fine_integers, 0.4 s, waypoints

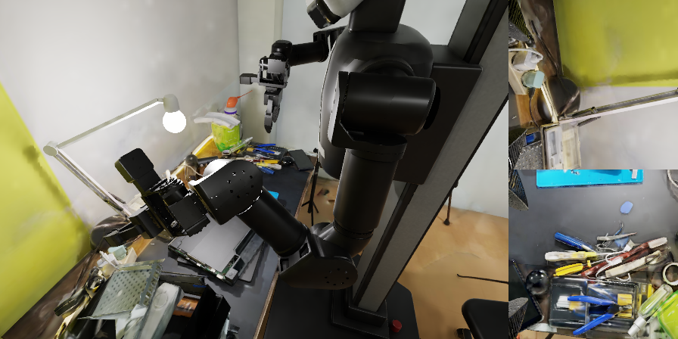R 289 -268 198, 0 0 -100, 0 -100 0, 92. L 488 345 245, 80 -20 -57, -25 -97 -2, 92. Camera 85 662 717, 23 -76 -61, -96 -29 0
28941,-26846,19833,31384,0,76,9240,48773,34539,24505,26769,-3562,13981,9240

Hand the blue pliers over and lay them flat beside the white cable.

29995,-28617,17833,31397,7,48,5258,48773,34539,24505,26769,-3562,13981,9240
